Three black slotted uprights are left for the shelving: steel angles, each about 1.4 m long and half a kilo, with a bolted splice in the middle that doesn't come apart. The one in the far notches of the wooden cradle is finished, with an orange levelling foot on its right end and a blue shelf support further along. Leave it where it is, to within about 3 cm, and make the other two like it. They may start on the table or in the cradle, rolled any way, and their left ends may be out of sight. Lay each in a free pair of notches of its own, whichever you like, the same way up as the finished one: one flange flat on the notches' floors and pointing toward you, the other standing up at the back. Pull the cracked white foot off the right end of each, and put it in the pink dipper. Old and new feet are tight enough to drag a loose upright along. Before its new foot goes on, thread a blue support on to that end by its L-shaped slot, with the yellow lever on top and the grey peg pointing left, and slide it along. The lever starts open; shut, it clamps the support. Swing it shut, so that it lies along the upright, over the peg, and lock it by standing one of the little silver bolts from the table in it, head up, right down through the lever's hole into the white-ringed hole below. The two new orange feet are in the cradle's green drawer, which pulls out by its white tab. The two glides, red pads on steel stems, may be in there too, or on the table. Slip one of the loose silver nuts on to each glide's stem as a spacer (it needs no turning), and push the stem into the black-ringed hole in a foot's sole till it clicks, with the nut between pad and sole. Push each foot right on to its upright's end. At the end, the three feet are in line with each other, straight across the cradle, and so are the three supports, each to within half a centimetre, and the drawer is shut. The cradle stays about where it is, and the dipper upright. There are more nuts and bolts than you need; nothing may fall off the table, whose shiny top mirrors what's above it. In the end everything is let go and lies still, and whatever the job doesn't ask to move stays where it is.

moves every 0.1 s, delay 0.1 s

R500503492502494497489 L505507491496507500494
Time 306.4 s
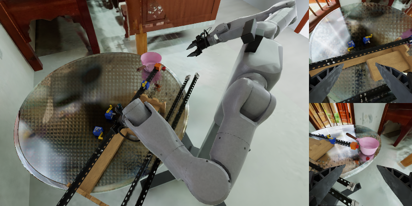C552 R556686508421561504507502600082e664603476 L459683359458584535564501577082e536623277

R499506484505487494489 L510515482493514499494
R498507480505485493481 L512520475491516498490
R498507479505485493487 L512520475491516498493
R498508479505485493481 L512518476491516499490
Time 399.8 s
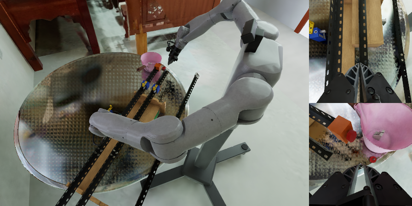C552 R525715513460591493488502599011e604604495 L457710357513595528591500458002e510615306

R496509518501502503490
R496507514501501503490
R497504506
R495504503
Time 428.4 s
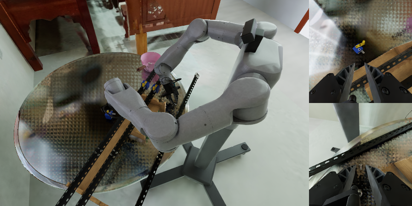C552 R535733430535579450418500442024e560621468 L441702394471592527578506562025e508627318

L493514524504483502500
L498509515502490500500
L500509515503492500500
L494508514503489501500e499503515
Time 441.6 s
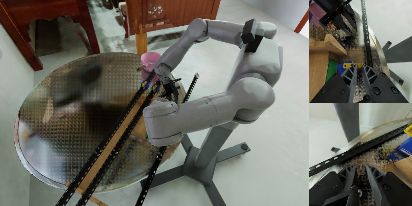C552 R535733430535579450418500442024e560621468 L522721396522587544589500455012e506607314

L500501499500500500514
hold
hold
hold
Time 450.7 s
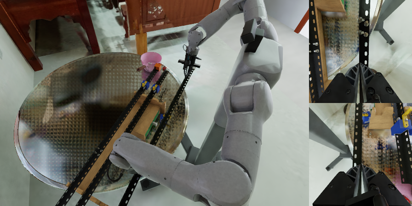C552 R550700460485593466410501543002e618590494 L478700307503600505592499461002e541610273

R472496490 L472495490
R472499490 L472498490e474481520
R468500491 L468500492e473489524
R470500493 L470501493
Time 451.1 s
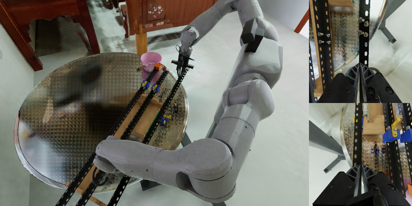C552 R538698456484593466410501543002e606589493 L466699303503600505592500460002e530599280

R475502494 L475502494
R478502495 L478502495
R481502496 L481502496
R484502496 L484502497
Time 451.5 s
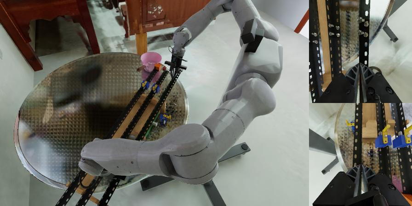C552 R528699455485593466410501543002e595589491 L456699301503600505592499460002e522597289

R488501497 L488501497
R493503498 L493504498
R496506498 L496506499
R497506498 L497506499
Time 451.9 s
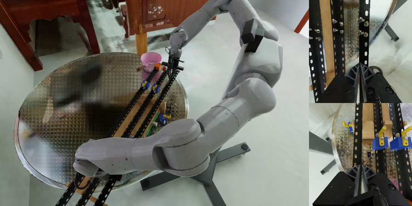C552 R524700454485593466409501542002e591590489 L453701301503600505592499460002e518598293

R497505498 L497504499
R497504499 L497504499
R497504499 L498504499
R497504499 L498504499
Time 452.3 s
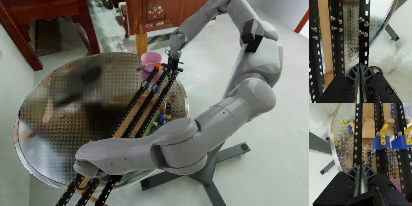C552 R524702454485593466409501542002e590591489 L452703301503600505592499460002e517599294

R497503499 L497503499
R498501499 L498501499
R498499499
R498499499 L498499500
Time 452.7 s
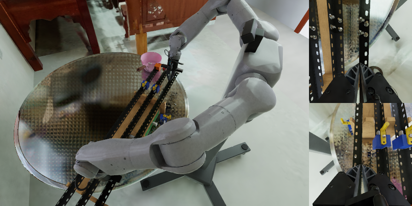C552 R523704454485593466409501542002e589592489 L452704301503600505592499460002e516600295

R498499499 L498499500
R498499499 L498499499
R498499499 L499499499
R498499499
hold
L498498500
L498498500
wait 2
R500505499 L499505500
R500510499 L499509500
R502509499 L500509500
R501507500 L500507500
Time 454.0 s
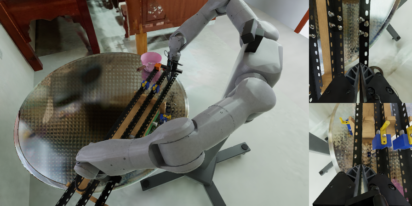C552 R523706453485593466409501542002e588593489 L451706300503600504592499461002e516601295

R500507500 L499507501
R501507500 L500507501
R501505500 L500505501
R501505500 L500505501
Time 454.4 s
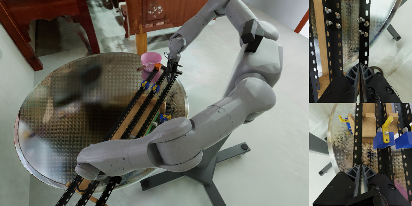C552 R523708453485593466409501542002e587594489 L451708300503600504592499461002e515602296

R500506500 L500505501
R501505500 L500505501
R501504501 L500504501
R500503501 L500503501
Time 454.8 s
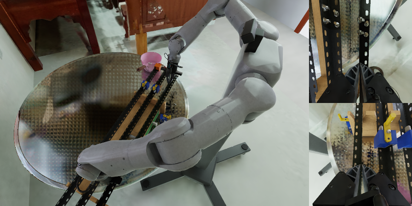C552 R523710453485593466409501542002e586595489 L451710300503600504592499461002e515603297

R500503500 L500502501
hold
hold
hold
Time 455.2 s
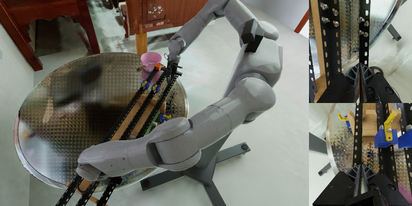C552 R523710453485593466409501542002e586595488 L451711300503600504592499461002e514603297

hold
R501500501501500500514
R501500501501500500508
R501500501501500500509
R501500503
R502496505501500500508
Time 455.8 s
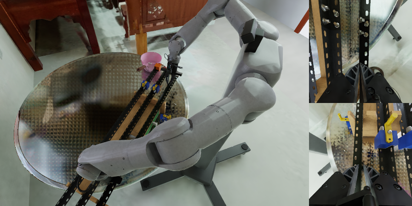C552 R523710453484593466409500542012e586595489 L451711301503600505592499460002e514603297

R503491506501500500506
R508480515500501500506
R512472523499501500500
R514481531497502502513
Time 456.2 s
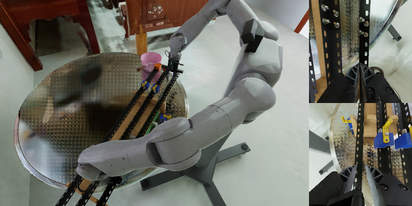C552 R525704455485592465409500541021e590593490 L451711301503600505592499460002e514603297

R516493535495502503511
R519501537495502502506
R518501537495502502512
R519501536495502502512
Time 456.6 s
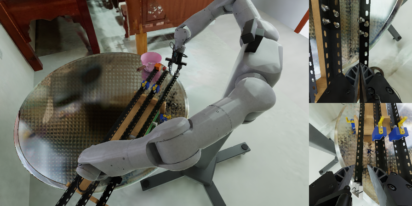C552 R531700467481589458408500540035e601593493 L451711301503600505592499460002e514603297

R518502535496503502506
R513503524497502501500
R512503519498502500512
R512503518498501500512
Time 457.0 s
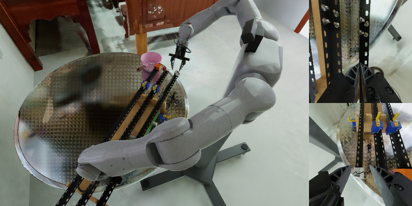C552 R536700477478585453409499541046e607595494 L451711301503600505592499461002e514603297

R511503518498501500506
R510503515498502500500
R508502513
R508503511499501500500
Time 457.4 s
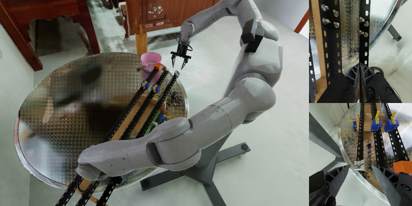C552 R539700483477583450409499541055e609597495 L451711301503600505592499461002e514603297

R506502509
R506503508
R505502507499501499500
R506502506
